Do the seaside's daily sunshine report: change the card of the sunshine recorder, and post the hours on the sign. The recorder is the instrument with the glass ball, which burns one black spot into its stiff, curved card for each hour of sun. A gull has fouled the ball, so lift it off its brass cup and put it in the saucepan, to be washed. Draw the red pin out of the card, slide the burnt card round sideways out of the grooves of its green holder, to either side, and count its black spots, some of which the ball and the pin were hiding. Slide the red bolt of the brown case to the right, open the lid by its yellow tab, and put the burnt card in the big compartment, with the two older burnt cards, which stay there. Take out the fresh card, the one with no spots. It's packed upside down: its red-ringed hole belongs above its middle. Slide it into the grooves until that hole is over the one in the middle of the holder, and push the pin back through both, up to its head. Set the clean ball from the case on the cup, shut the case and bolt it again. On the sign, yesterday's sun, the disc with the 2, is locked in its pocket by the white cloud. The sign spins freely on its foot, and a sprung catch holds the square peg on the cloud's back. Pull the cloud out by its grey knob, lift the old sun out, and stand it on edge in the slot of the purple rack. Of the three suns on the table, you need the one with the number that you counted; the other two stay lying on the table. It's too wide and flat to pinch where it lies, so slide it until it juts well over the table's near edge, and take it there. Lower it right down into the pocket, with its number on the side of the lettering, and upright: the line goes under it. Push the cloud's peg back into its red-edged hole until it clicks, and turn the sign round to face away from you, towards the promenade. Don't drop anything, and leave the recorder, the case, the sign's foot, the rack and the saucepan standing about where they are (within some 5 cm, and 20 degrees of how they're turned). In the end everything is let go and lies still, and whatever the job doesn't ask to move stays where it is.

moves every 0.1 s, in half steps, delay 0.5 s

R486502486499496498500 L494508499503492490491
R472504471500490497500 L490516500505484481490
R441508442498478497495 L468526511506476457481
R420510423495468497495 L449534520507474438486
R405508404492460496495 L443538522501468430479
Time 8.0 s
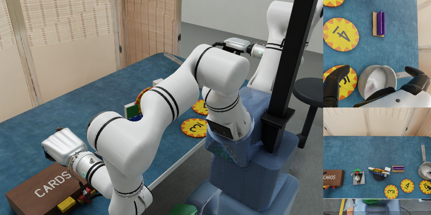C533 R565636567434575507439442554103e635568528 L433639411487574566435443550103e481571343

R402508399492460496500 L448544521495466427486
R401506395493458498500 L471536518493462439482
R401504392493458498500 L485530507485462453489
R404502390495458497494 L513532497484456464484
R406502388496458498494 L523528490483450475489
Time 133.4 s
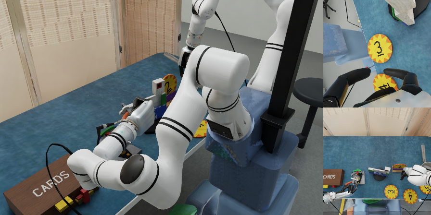C533 R531644528505577436467562571024e567523518 L474633451455541579586496551015e493597345

R592540475465574497500
R579546483472570500500
R571550487477568500500
R561554493484566505500
R557554495488564507500
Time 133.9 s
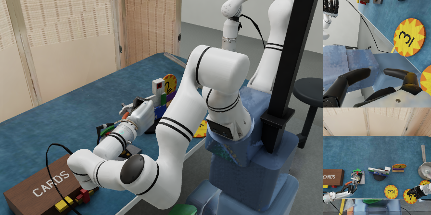C533 R560649517458542420509590542024e594530532 L474633451455541579586496551015e493597345

R551558503490562510500
R545562508493562513500
R538568513495566519500
R534572517497566522500
R521572519501564527500
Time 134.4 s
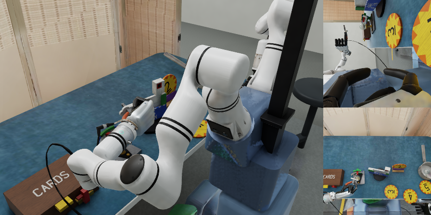C533 R579661513417526451523597512024e619544534 L474633451455541579586496551015e493597345

R507570522504560530500
R492550519502544524500
R480528516500528516500
R482508512499512508500
R492502503
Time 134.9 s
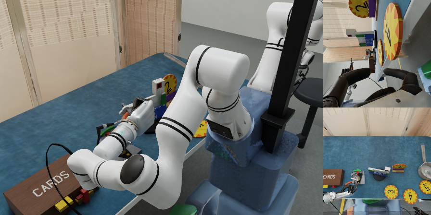C533 R590678516401510501510599498024e645566518 L474633451455541579586496551015e493597345

hold
hold
hold
hold
R482498507
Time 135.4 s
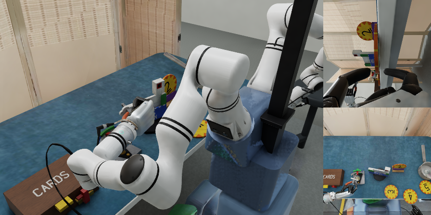C533 R589687519404496528495600498024e651585502 L474633451455541579586496551015e493597345

R468496511
R459494512
R462496513
R478498507
R492498503
R501500502502500499473
R501500502503500500473
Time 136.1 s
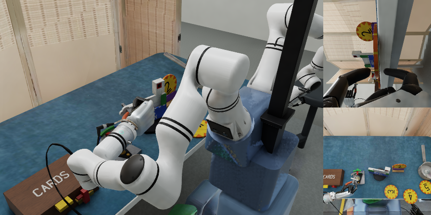C533 R585687521404496528495600498024e651585504 L474633451455541579586496551015e493597345

R501500502501500502493
hold
hold
hold
hold
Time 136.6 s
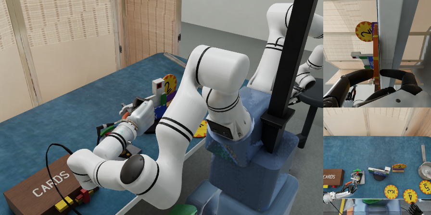C533 R581687522404496528495600498009e650585505 L474633451455541579586496551015e493597345

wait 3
R500478500
R498458501
R497450502502496496498
R497452502504490492498
R484450492499472483498
R471448482493458475498
R460448476491448476498
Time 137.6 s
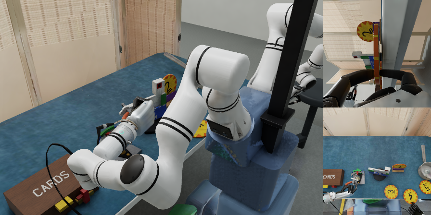C533 R581684522404495528494600498007e650582506 L474633451455541579586496551015e493597345

R463456470493448478498
R461458467493448482498
R457458465493446485498
R451458465496442488498
R447454466501438492498
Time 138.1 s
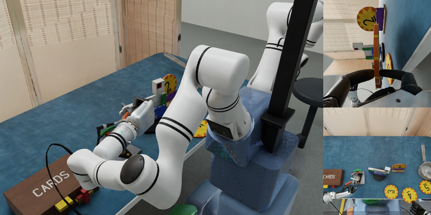C533 R576672520401508507507600496007e643564520 L474633451455541579586496551015e493597345

R437450469506432495498
R427448469510426500498
R415448471519422505498
R409448470525420508499
R405452474534424511499
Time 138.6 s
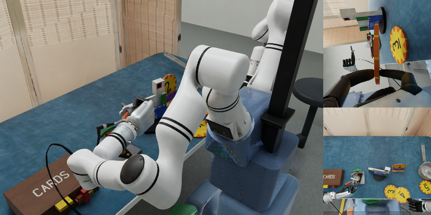C533 R564661511410520460523597498007e613548537 L474633451455541579586496551015e493597345

R403458478541428513499
R410462480546434512499
R413466485548440513499
R420470490553444509499
R420474492557448508499
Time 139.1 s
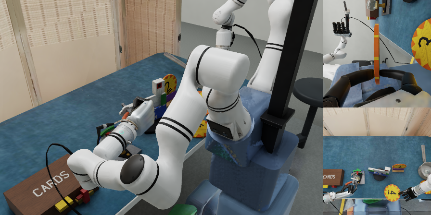C533 R543648503452529417513596526007e583535533 L474633451455541579586496551015e493597345

R419474498565450504499
R416472503570450501499
R414470507576454496499
R413470513582458496499
R420476515579466493499
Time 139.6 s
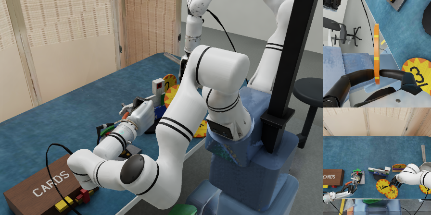C533 R521640500493563423481575563007e561523511 L474633451455541579586496551015e493597345

R428482516574472490499
R450496517552484492499
R467504516532490495499
R486502514516496498499
R494500505
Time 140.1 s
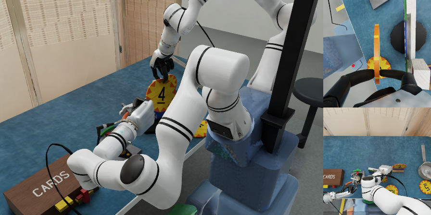C533 R499632502515596478451526583007e545525475 L474633451455541579586496551015e493597345

hold
R500498503
R498496504
R498496501
R498498501
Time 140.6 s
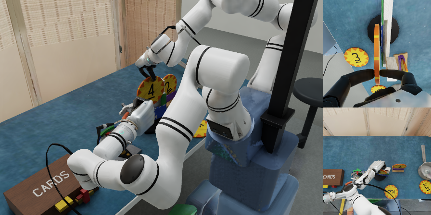C533 R489631505521597513441502581006e539542458 L474633451455541579586496551015e493597345

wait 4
R493504508
R490508516503500498499
R488510520
R489510519503500498499
R494518512
R500526503
R501534502500500497499
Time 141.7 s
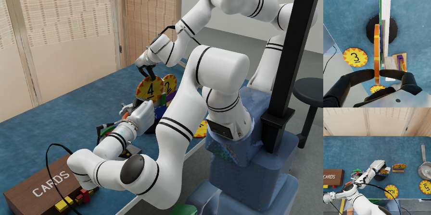C533 R488631506521597514441501581006e539543459 L474633451455541579586496551015e493597345

R502540499
R502546499498500497499
R502546499
R502536499
R502528499
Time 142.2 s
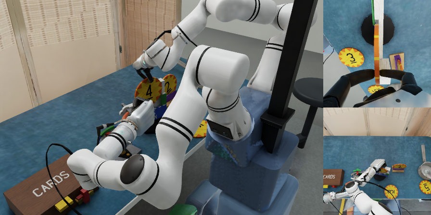C533 R486636509522596515441501581006e537548460 L474633451455541579586496551015e493597345

R502514499
R502506499
hold
hold
hold
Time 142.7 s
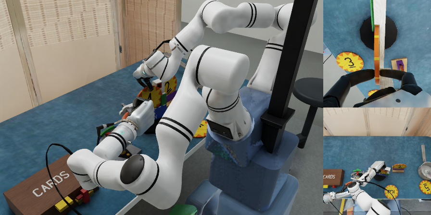C533 R486645509524596514441502581006e535556460 L474633451455541579586496551015e493597345

hold
R500500500500500500527
R498498501500500500527
R493478498500500500516
R489458496
R484448492495496497517
R485448494491492489517
R497454515478476469540 L509502518501498494490
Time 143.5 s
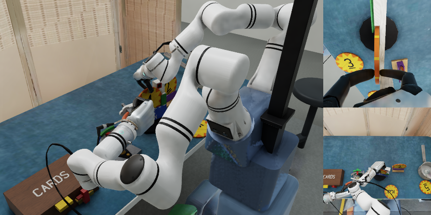C533 R486646509524596514441502581015e535556461 L474633451455541579586496551015e493597345

R509462534466462451534 L519506536501498492490
R521464552457454452540 L533504571504494476490
R525466554452450462530 L543500599506490462490
R536464561452442469523 L564502615505490465490
R539464561454440478512 L576510618503492472490
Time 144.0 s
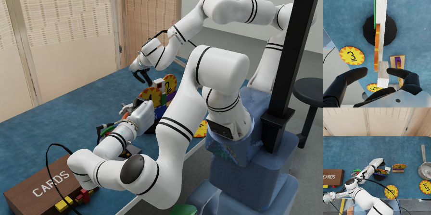C533 R484636509532594513436511576042e536549465 L474633451455542579586496551015e493598346

R539476548463450486507 L598522606501496492490e545564553
R533488535471458492500 L609528595496498508490e550556550
R525518508482474497500 L608532580493500526490
R516540495492494499500 L600534571490502539490
R510548484 L565524558491502533490
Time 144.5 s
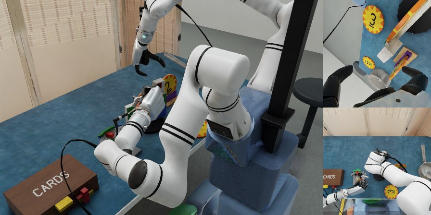C533 R492627523564576510424560525094e543534496 L485635472460550577579475557015e497607353

R510546487 L531510552494502525490
R511530488 L495506545497500515490
R513516490 L483502539
R506504495 L482500522
L493498508
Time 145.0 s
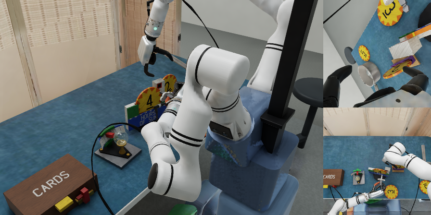C533 R499630529565574514426567495096e552534513 L509643493452547574581492558015e504618364

hold
hold
hold
L497502505499504498490
L492502509499508498490
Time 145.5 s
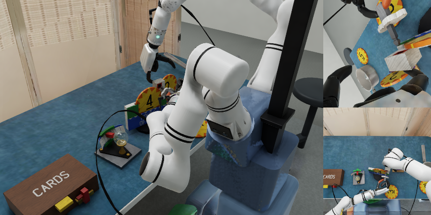C533 R501635526566574514426567494096e551534513 L508644502447544573581501558015e499619373

L486500514
L485500517
L487500518
L488500520500498500490
L491498517500492500490
L494500515500488500490e500502510
L494500515500492500490e494498512
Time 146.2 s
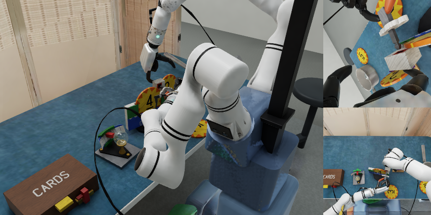C533 R501635526566574514426567494096e551534513 L507644504450545575583501555015e496618375

L493500513
L490500513
L490500510
L497500505
hold
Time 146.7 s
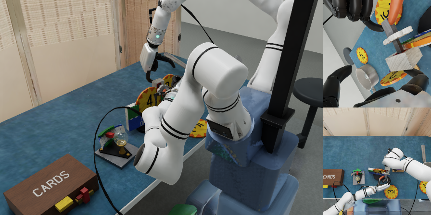C533 R501635527565574515426567494096e551534513 L504644508447544572581501559015e495618379

hold
hold
hold
hold
R500500500 L500500500500500500526
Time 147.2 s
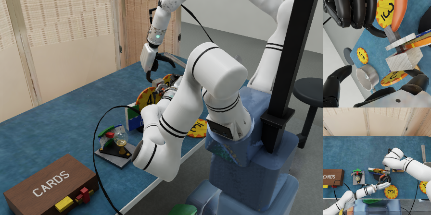C533 R501635527566574514426567495097e551534513 L503644510446545572580501560015e494618381

R498498501 L500500500500500500526
L510492487500500500516
R498500507 L522484473500500500505
R499500506 L531476455500500497500
R499500506 L532472447
R499498506 L511476427499490486500
R499498506 L489482412499482473500
R501500504 L454492394500474462500
R500500503 L438496383500470459500
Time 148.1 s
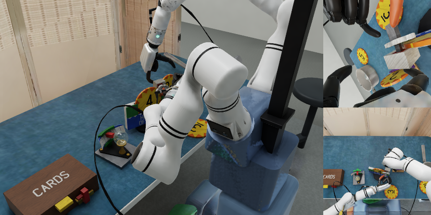C533 R501635526566574514426567494097e551534513 L505641507447545572580500560030e495617377

L428498378501468463500
L433496377505468471500
R515500496 L442494382505472481500
R531502491500498500500 L450490389504478486500
R544502485 L468490418504486492500
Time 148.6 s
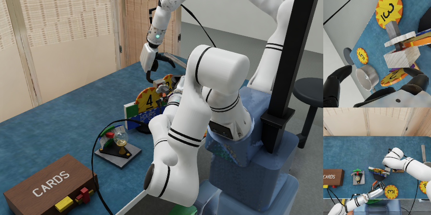C533 R501635526566574514426567494097e552534513 L503636486448556565570484570030e504613357

R548500480500496500500 L478496443502492496500e542478485
R544498472500494500500 L492500473e525492496
R541498468 L497500490
R532498459
R526500456500494500500
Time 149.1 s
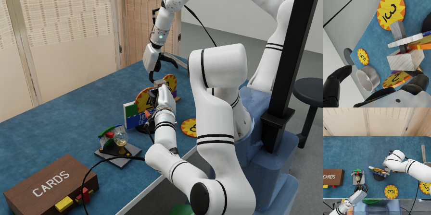C533 R505635525566574514426567494097e554531513 L488634459447564555547468582030e525603339

R515500452500494500500
R510500448
R502500448500496500500
R498500446
R490500449500496500500
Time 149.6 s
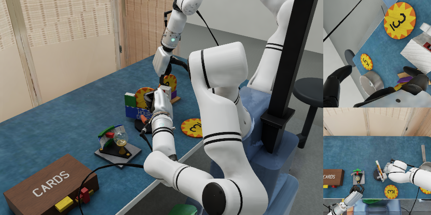C533 R515635517565574515426567493097e558524511 L486634453446564554545467583030e530601338

R483502450
R474502452500496500500
R467500452
R462500459500496500500
R459502464
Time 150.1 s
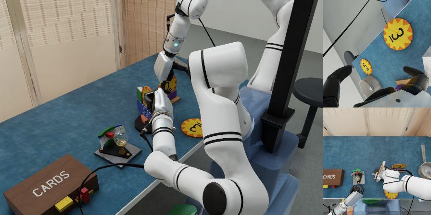C533 R516635505564575517426566491097e556521504 L486634453446564554545467583030e530601338

R455502472
R454502478499498498500
R460500486
R471502490
R476502496
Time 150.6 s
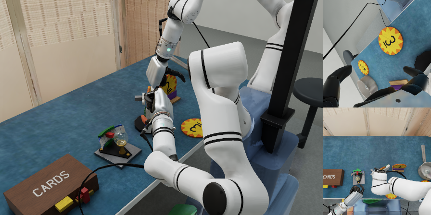C533 R508635495564575519426566489097e550524497 L486634453446564554545467583030e530601338

R476502496
R479502496
R483502495
R503494488
R518486481
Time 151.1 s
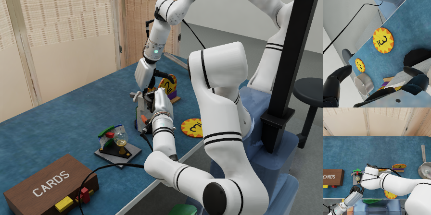C533 R498635492564574520426566488097e545530494 L486634453446564554545467583030e530601338

R524456478
R521430481
R515430480
R515442483
R510470490
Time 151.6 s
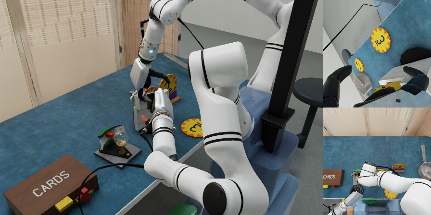C533 R495634491564574519426567489097e543531494 L486634453446564554545467583030e530601338

R503490495
hold
hold
hold
hold
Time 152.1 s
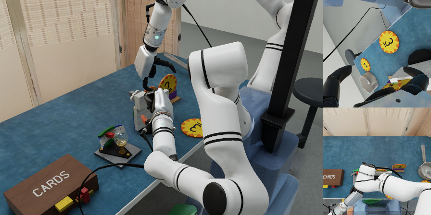C533 R500621487564574519426566489097e548523493 L486634453446564554545467583030e530601338

hold
hold
hold
hold
hold
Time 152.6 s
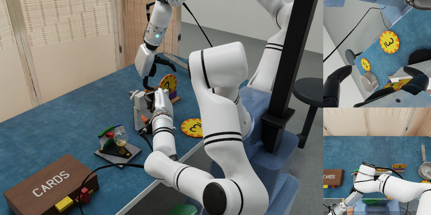C533 R500620487564574519426566488097e549523493 L486634453446564554545467583031e530601338

hold
hold
hold
hold
hold
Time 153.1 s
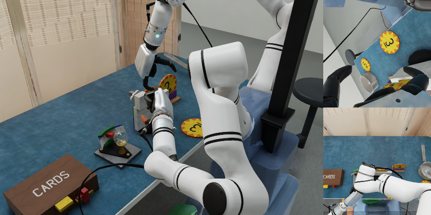C533 R500620486564574519426567488097e549523493 L486634453446564554545467583031e530601338

hold
hold
hold
hold
hold
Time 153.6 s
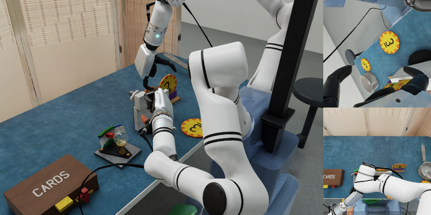C533 R500620486564574519426567488097e549523493 L486634453446564554545467583031e530601338

done
